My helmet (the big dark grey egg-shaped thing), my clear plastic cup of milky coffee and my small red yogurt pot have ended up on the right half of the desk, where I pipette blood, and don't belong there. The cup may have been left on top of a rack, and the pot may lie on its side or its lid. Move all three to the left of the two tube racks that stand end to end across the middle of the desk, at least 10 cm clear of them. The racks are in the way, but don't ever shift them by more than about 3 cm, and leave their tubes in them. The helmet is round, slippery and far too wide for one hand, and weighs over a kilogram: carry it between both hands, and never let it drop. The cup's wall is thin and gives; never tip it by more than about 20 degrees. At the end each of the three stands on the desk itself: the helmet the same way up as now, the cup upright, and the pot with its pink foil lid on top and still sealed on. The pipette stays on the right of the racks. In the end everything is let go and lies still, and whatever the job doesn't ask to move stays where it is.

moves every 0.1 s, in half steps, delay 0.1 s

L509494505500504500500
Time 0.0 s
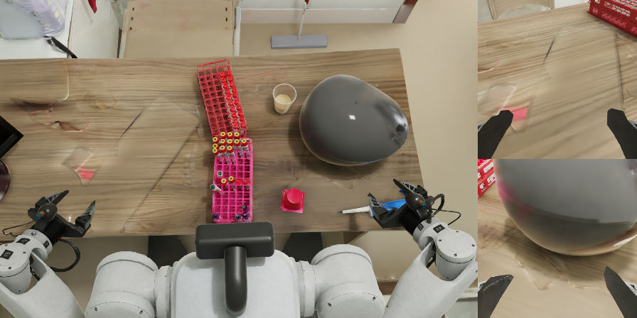C570 R594784332463556574590501544082e567767226 L397783323527556578594501466082e434767221

L517488512502510500500
L541470527504522498500e450478490
L559458538504530498500e429470492
L582454545500542498500
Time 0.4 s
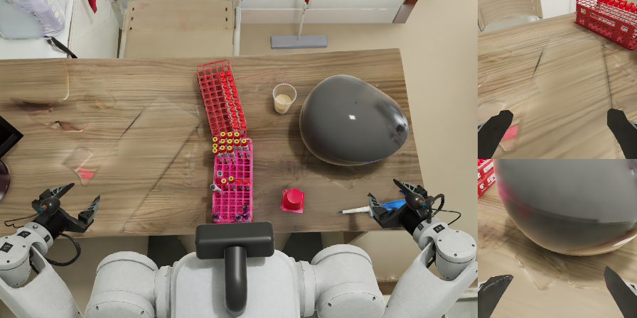C570 R594784332463556574590501544082e567767226 L404777328538554575589500454082e427765223

L597444557504548498500
L604440567506550497500
L608444566506550495500e397462568
L610448566506548497500e398452576
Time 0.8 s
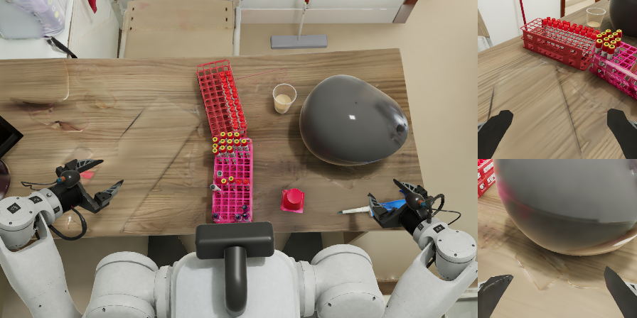C570 R594784332463556574590501544082e567767226 L423768339561550561571499430082e413762232

L608460560502548500500
L595464554504540498500
L578468547506532497500
L552478534504520500500e458458557
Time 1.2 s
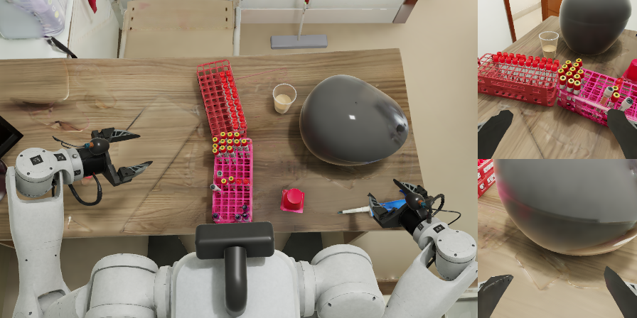C570 R594784332463556574590501544082e567767226 L446760351579547538544499410082e397754249

L533484522502512500500e461456533
L511498507500506502500
L502500504
hold
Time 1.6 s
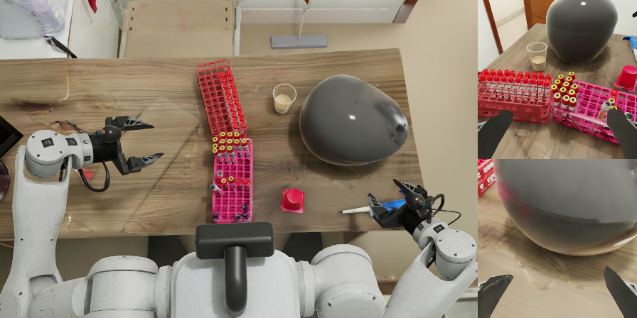C570 R594784332463556574590501544082e567767226 L450758354581547535539500408082e393749256

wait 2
L511502507498500502500
L519502512
L543504527498498504500
L563510541497496506500e503502548
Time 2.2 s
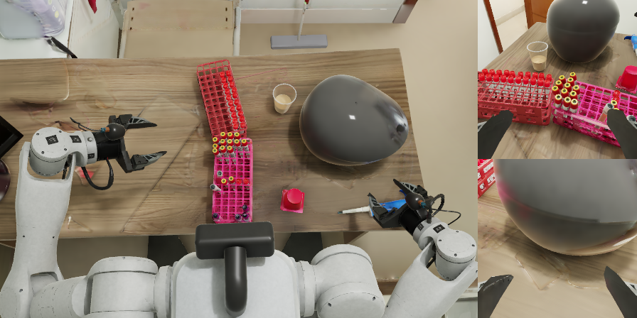C570 R594784332463556574590501544082e567767226 L454759357580549535541499409082e393750260

L591514552497496508500e516512571
L606516562497496510500
L616518567497498510500
L617522569497496510500
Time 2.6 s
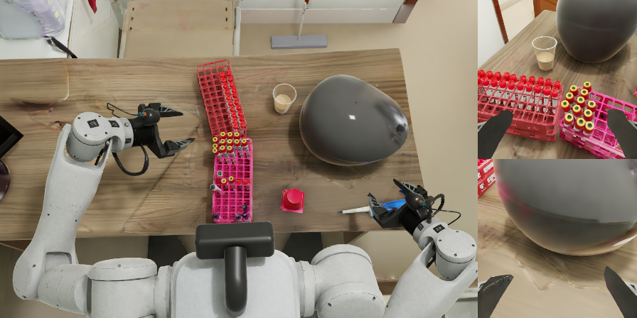C570 R594784332463556574590501544082e567767226 L473765369574557537545499411082e399753274

L614530567497496508500
L614536565497496508500
L610546564497494508500
L612548562497496508500
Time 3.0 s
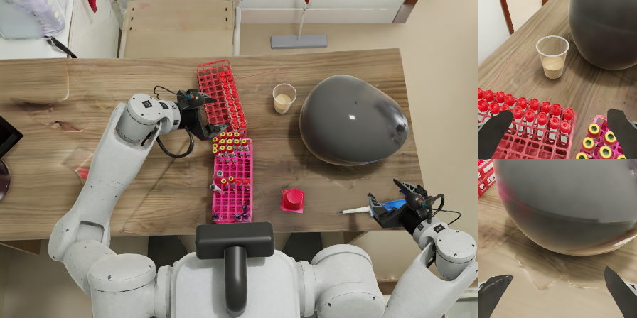C570 R594784332463556574590501544082e567767226 L491773382568563539550500413082e412758290

L607558558493496509500
L605560558495496509500
L590552548495496507500
L575544538496498504500
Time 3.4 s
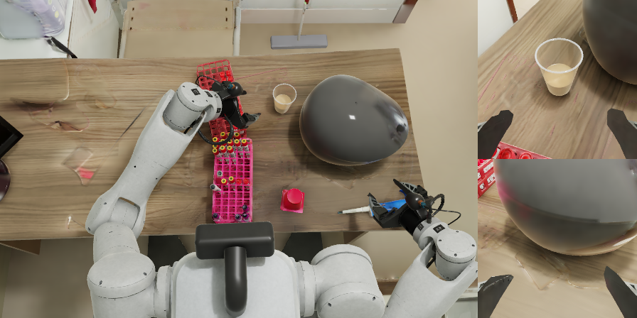C570 R594784332463556574590501544082e567767226 L514787395561569539553500415082e431759303

L550528529498498504500
L534518514
L515506508
L506502501
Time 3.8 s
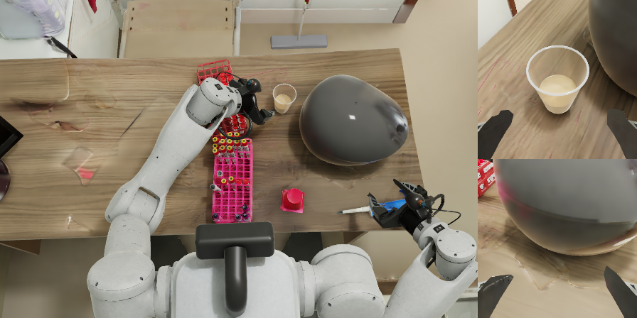C570 R594784332463556574590501544082e567767226 L521792399560570539554500416082e440758307

hold
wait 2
L506506503
L513512507
L526528515
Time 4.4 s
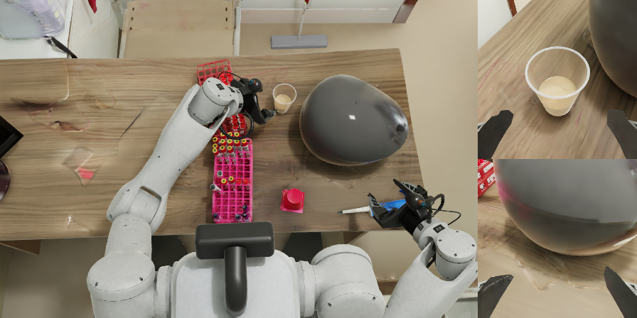C570 R594784332463556574590501544082e567767226 L521792400559570539554500416082e441758308

L537540522
L543550523
L547552525
L541544522
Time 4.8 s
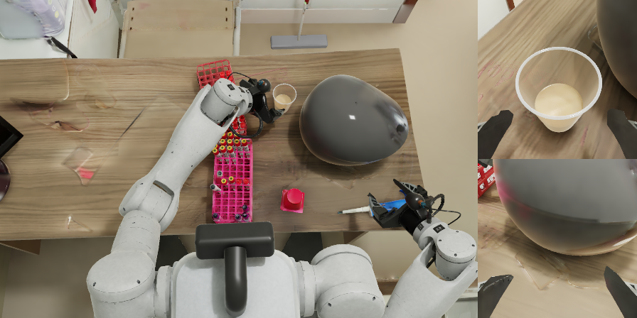C570 R594784332463556574590501544082e567767226 L529802405559570539554501416082e450756311

L536536518
L524524515
L517518508
L509508505500500500494
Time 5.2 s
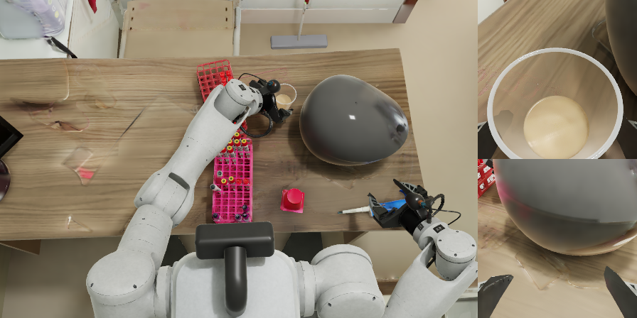C570 R594784332463556574590501544082e567767226 L535808408560570539554500416082e457752313

L504502502500500500494
L500498502500500500488
L500500500500500500488
L500500500500500500488
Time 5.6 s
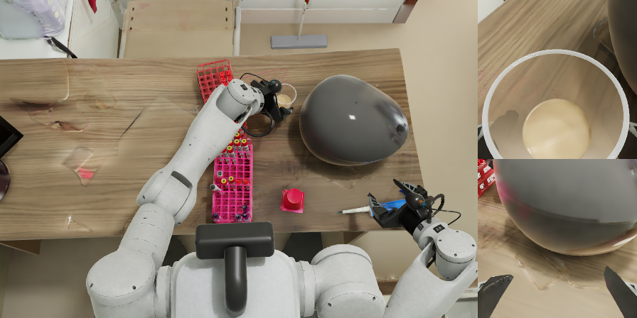C570 R594784332463556574590501544082e567767226 L535808408559570539554500416068e459752314

L500500500500500500488
L500500500500500500491
L500500500500500500495
hold
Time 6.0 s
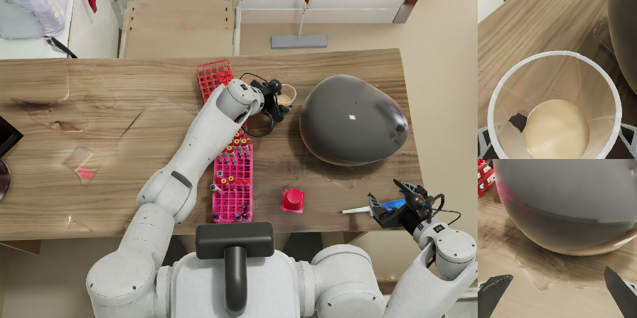C570 R594784332463556574590501544082e567767226 L535808408559570539554500416057e459752314

hold
hold
L500494500
L500486500
L500466500
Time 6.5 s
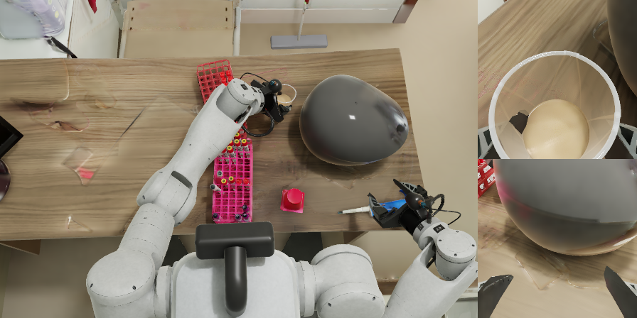C570 R594784332463556574590501544082e567767226 L535808408559571539554500416056e458752314

L498450500
L500442502
L500440504
L500454504
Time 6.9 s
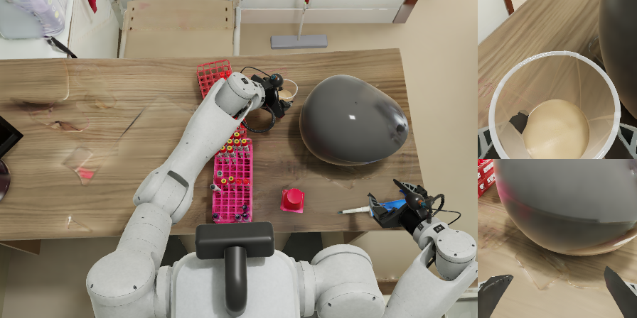C570 R594784332463556574590501544082e567767226 L535799408559571538554500416056e456751314

L498468504
L498486500
L498494500
L500498500
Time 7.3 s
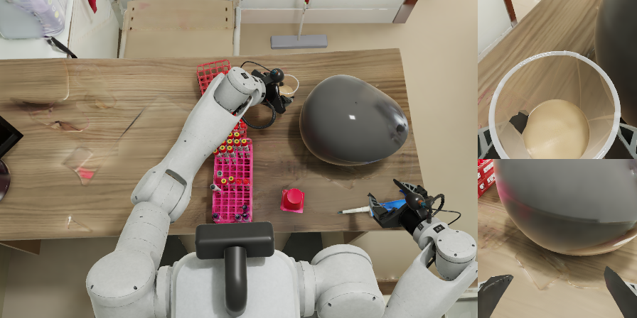C570 R594784332463556574590501544082e567767226 L535794408559571539554501416056e455750315

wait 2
L496492504
L493486509
L482470522500498500500
L475456529500496500500
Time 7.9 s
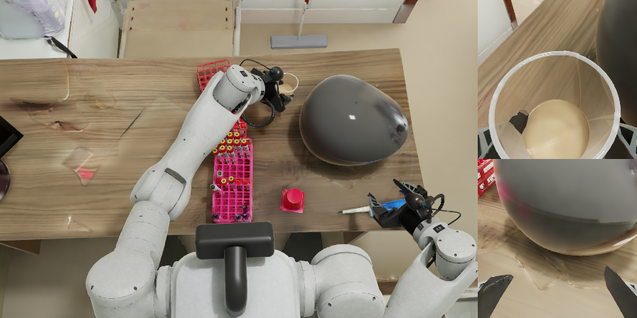C570 R594784332463556574590501544082e567767226 L535792409559571539554500416056e455749316

L456440541500494500500
L443432549500492500500
L418434554502488500500
L403438551502486500500
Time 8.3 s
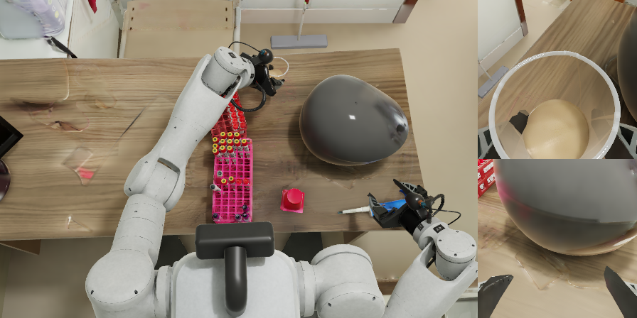C570 R594784332463556574590501544082e567767226 L523779418557571541559499419056e450743320

L388454545502484502500
L386464539502486500500
L381480530500484500500
L374486528500482500500
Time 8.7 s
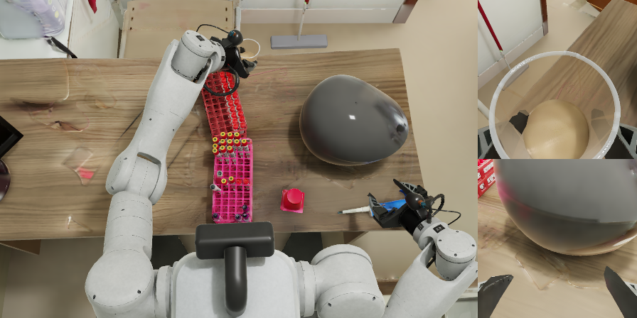C570 R594784332463556574590501544082e567767226 L500772426552571548567500426056e440740321

L378494522502484500500
L375502518500484500500
L377510512500484500500
L375512512500482500500e461510480
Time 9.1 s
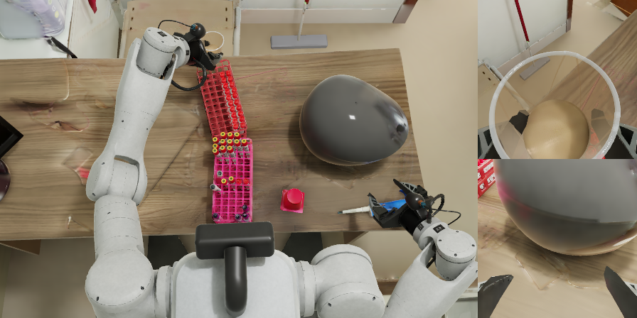C570 R594784332463556574590501544082e567767226 L476772430547570554575500434056e430740318

L376520506500482500500e465512478
L380526504500484500500
L381538496498484500500
L382544489498484500500
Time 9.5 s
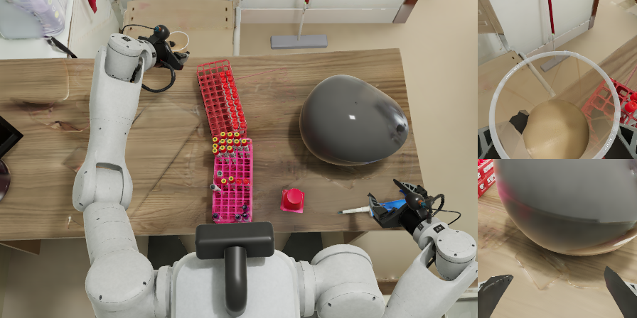C570 R594784332463556574590501544082e567767226 L454776431541570558582500442056e423742314

L387556481500484500500
L391566476500484500500
L411576476498488500500
L425580480498490500500
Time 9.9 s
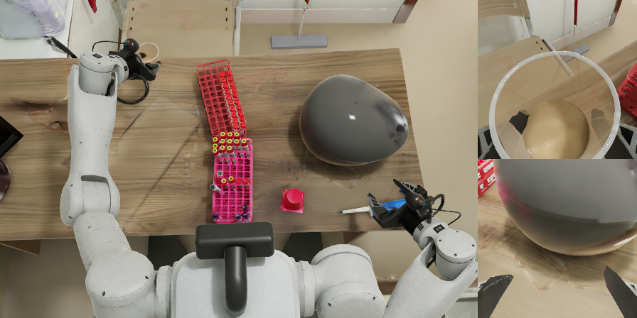C570 R594784332463556574590501544082e567767226 L433786428535570563587501451056e417746308

L456580487498494500500
L479582492
L498566496
L502552498
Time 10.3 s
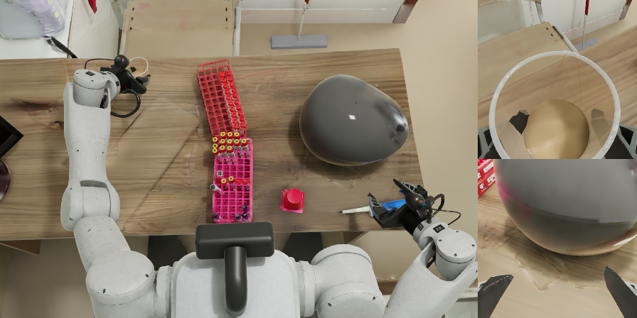C570 R594784332463556574590501544082e567767226 L425802426533570563589500454056e417748306

L502532500
L502522500
L500508502
hold
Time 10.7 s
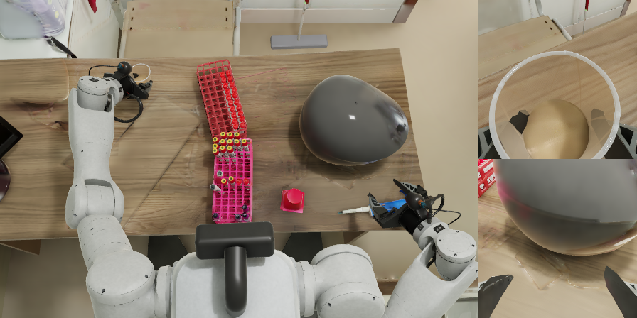C570 R594784332463556574590501544082e567767226 L425808425533570563589500454056e419748307

L500500502500500500526
L502498502500500500526
L502498502500500500515
hold
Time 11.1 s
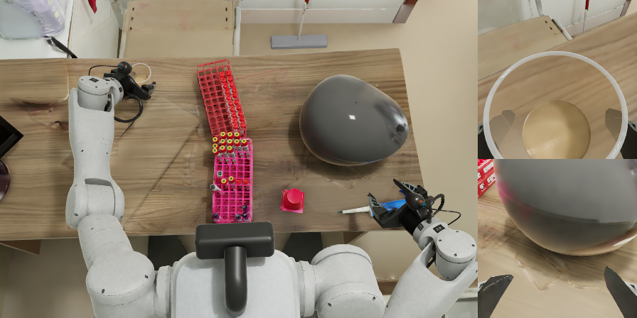C570 R594784332463556574590501544082e567767226 L425808425533570563589500454080e419748307

hold
hold
R488502499500496498500 L495490493
R478504499498492498500 L492482487
R449510496495482494500e525472469 L482460468
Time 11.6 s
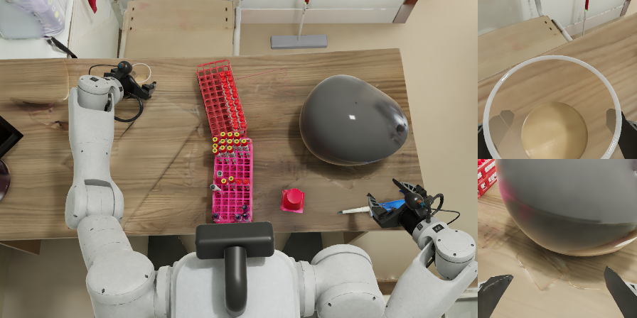C570 R593784332462556574589500545082e568766226 L425807425532571563589500454081e417749306

R427512494493472491500e538460461 L474442453
R404520489488456485500 L473420439500500496500
R394518490488446483500 L479410426499500488500
R400516491486440481500e605450518 L511406420499500470500
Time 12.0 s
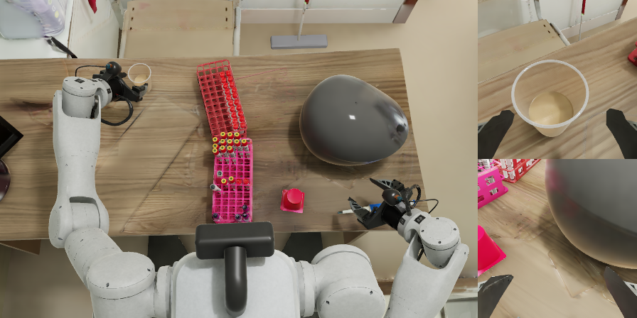C570 R577787331451563560576497565082e577760223 L422792415535570562589496454081e409752296

R411516492486438480500e623438536 L539412415495500454500
R422518487486438480500 L556422411493500442500
R428514488486440481500 L560430409493500438500
R447510494490452483500e590438584 L564456406491500437500
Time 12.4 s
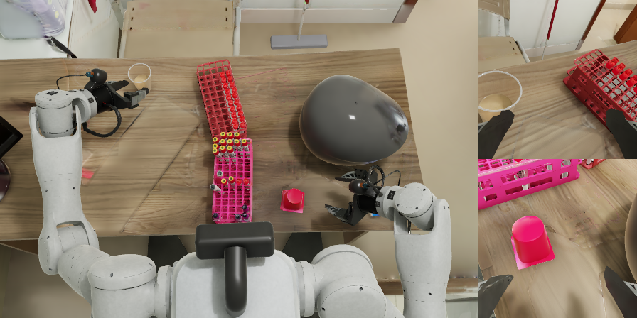C570 R558790329441577525535497594082e600748234 L433771396561551560579458455081e404756280

R459508497492460487500e580428579 L561480402487498439500
R475512491491472491500 L561502398483498438500e504528397
R484506498495484494500 L565512398483500438500
R492502501498492498500 L565514400483498436500
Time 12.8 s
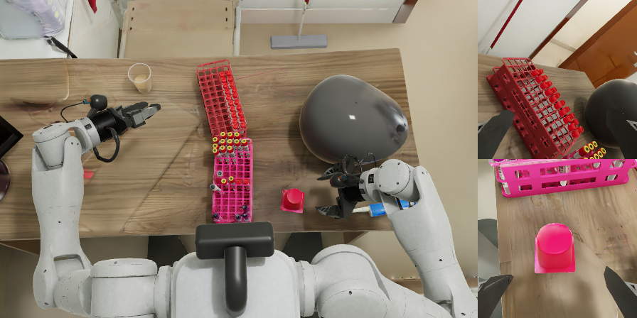C570 R552791328443582509514499599082e612739246 L446766377579523557551424460081e406762261

Re519466512 L567510402482496434500
Re519462506 L567508402481496436500
R504504496 L567502402481496436500e560510390
L565498402483496436500e554494389
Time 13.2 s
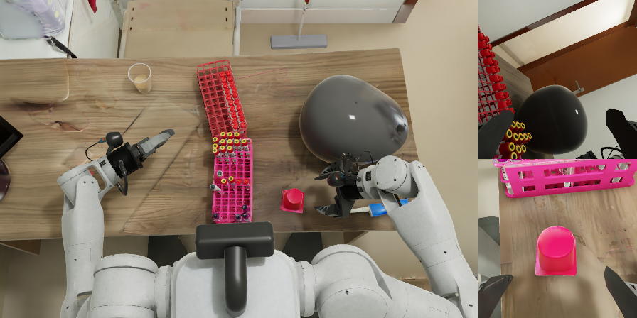C570 R551791328443582507513500599082e614734249 L460764358580490559510405471081e420769242

L569500399481498438500
Re508480503 L559496415482498446500
Re510476503 L548492428485498453500e526472429
L531494452490498469500e493470455
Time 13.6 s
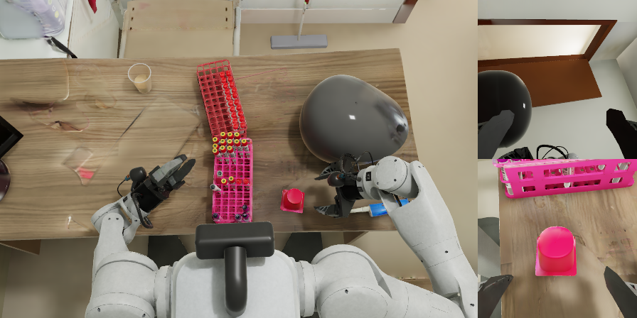C570 R551791329443582508513500599082e615733249 L471763343572469562476405480081e429768226

L524502465494502483500
L508498485497500490500
L503500494e490494497
Le486494502
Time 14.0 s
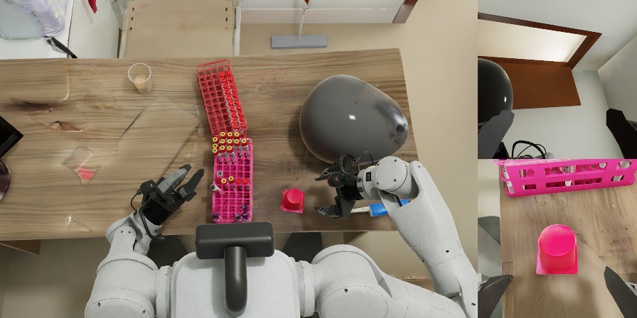C570 R551791328443582508513500599082e615732249 L474763337567463564464408484081e429764220

hold
hold
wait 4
R494506501
R488514503
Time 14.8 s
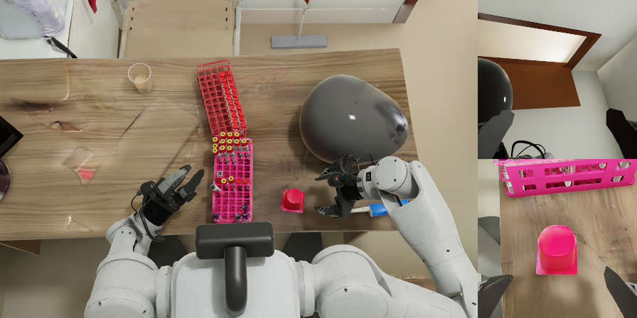C570 R551792329443582508513499599082e616731250 L475763337568463563464408484081e428763220

R476532503
R466546504
R460558501
R458562501498498500500
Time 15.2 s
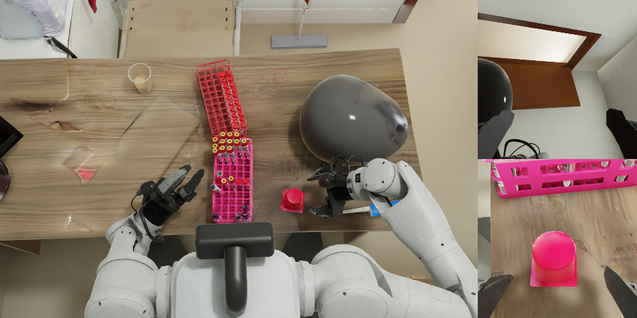C570 R545800330443582509513499599082e616732254 L475763337568463563464408484081e428763220

R464554500
R470544501
R478532503
R484522502
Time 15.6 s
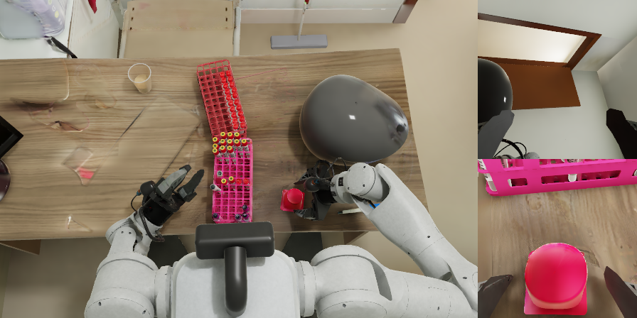C570 R538809330443582507512500599082e616735259 L475763337568463563464408484081e428763220

R494512503500500498494
R498506502500500498494
R500502500500500500488
R500502498500500500488
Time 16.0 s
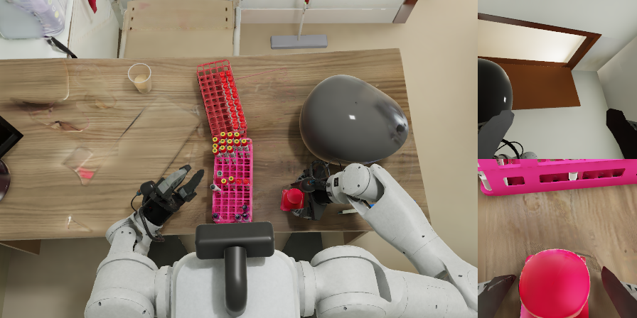C570 R537810331443582507512499599075e615737260 L475763337568463563464408484081e428763220

R502502500500500500488
R502500502500500500488
R502500500500500500488
R500500500500500500488
